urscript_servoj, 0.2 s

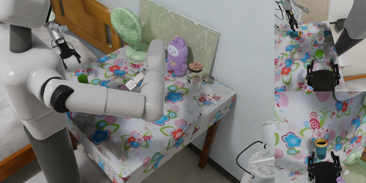R joints 69 34 -74 -76 -27 -47 66, 493 -123 95, 10 25 -96, 3 97 25, 69. L joints -80 93 95 -113 -46 0 -67, 274 216 175, -4 -76 -65, -100 6 -1, 69. Camera -226 -830 1000, 49 55 -68, 74 -67 0
servoj([1.1978, 0.5999, -1.2934, -1.3322, -0.4677, -0.8160, 1.1599]) # right
rq_move(3) # right
servoj([-1.3879, 1.6209, 1.6607, -1.9764, -0.8039, 0.0009, -1.1733]) # left
rq_move(3) # left

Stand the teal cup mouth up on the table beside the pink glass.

servoj([1.2033, 0.5949, -1.3071, -1.3218, -0.4988, -0.8120, 1.1375]) # right
rq_move(0) # right
rq_move(1) # left
